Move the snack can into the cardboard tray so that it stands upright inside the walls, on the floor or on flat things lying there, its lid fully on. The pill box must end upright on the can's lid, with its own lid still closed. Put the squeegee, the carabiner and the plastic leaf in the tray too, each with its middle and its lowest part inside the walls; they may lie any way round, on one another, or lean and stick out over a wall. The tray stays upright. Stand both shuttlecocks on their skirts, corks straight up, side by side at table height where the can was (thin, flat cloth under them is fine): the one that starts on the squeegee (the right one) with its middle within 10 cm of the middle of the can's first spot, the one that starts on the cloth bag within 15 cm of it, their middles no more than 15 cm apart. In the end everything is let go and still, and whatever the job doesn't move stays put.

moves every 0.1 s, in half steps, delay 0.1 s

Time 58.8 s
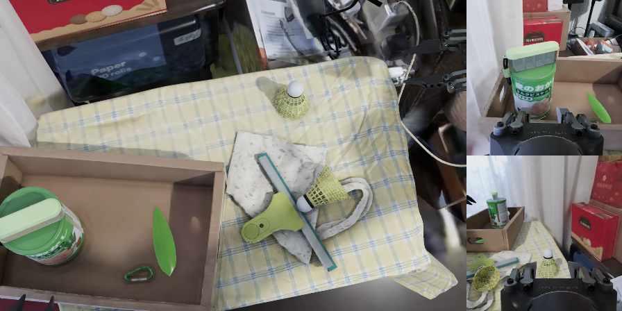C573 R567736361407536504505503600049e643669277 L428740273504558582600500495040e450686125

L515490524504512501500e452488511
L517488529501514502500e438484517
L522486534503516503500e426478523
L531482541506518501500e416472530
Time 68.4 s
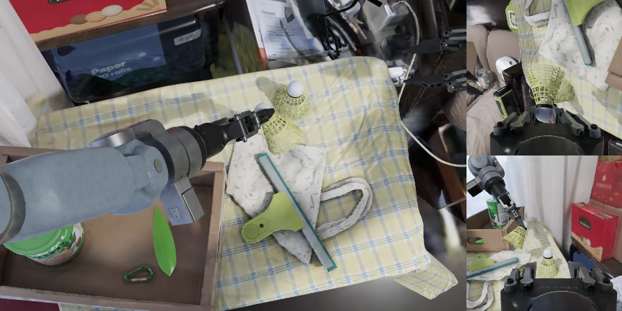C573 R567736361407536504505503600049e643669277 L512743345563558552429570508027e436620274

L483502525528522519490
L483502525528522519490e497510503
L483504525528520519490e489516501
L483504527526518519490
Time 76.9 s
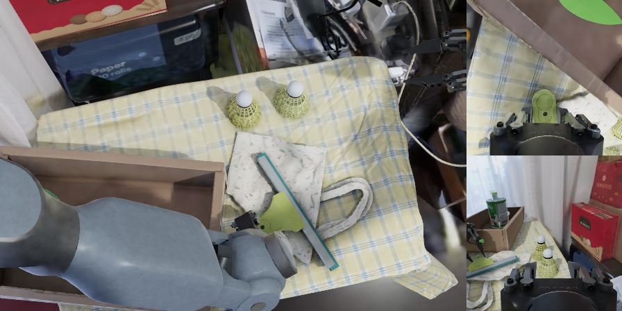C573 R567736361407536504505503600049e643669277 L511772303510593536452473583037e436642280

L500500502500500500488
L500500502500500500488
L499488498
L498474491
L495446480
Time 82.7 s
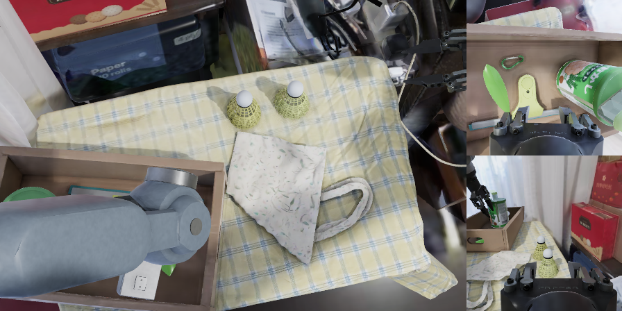C573 R567736361407536504505503600049e643669277 L453746301466592519408464512048e425609261

L467390492
L471418491
L479444495
L489476493
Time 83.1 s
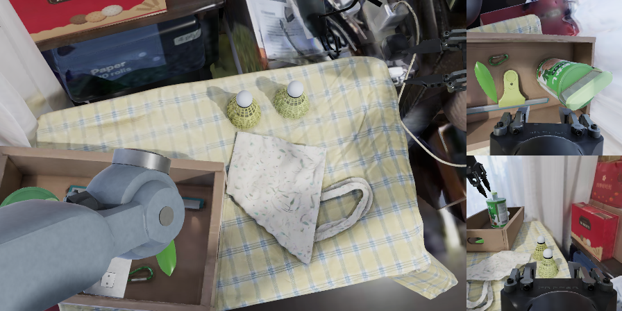C573 R567736361407536504505503600049e643669277 L448726300466592519408464513048e419598245

L497494497
L500504494
L500504494
L499504496
L499502496
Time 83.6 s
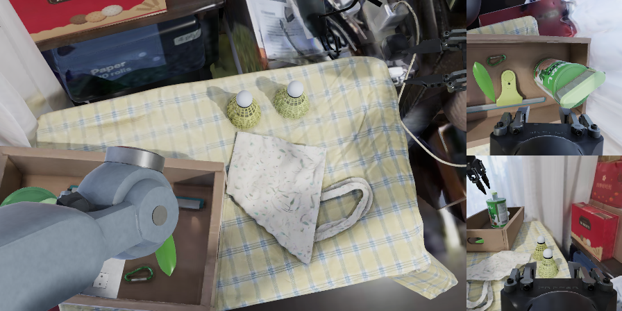C573 R567736361407536504505503600049e643669277 L447724300466592520408464512048e419597242

hold
hold
hold
hold
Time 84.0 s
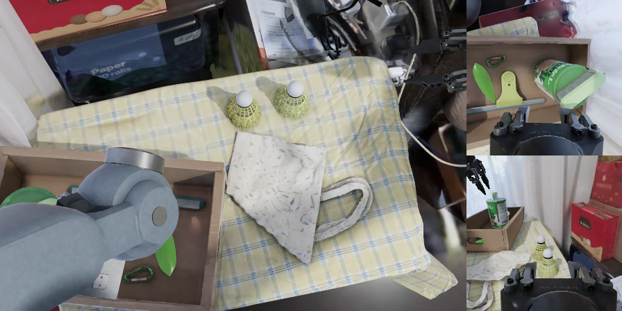C573 R567736361407536504505503600049e643669277 L447724299466592519408464513048e419597242

hold
hold
hold
hold
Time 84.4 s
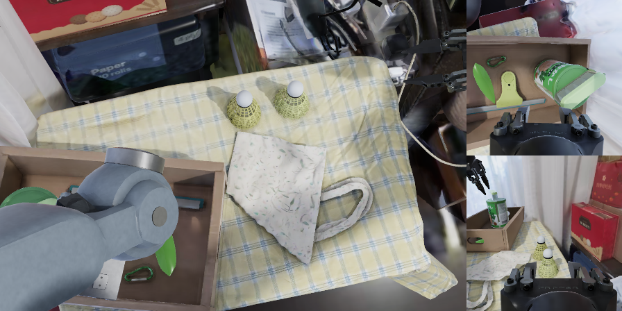C573 R567736361407536504505503600049e643669277 L447724299466592519408464513048e419597242

hold
hold
hold
hold
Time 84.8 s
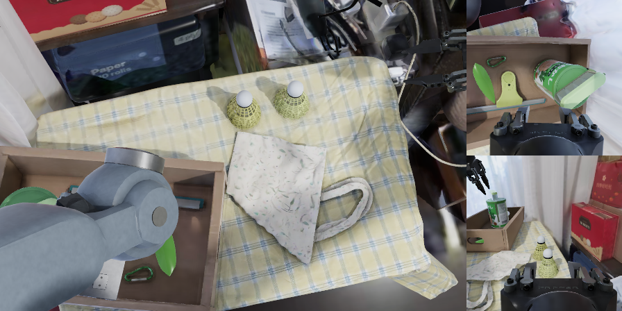C573 R567736361407536504505503600049e643669277 L447724299466592519408464513048e419597242

hold
hold
hold
hold
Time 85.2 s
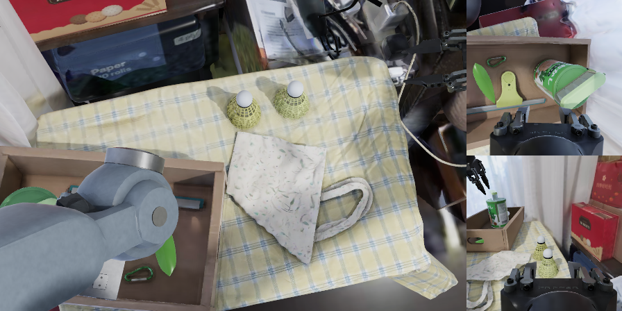C573 R567736361407536504505503600049e643669277 L447724299466592519408464513048e419597242

done
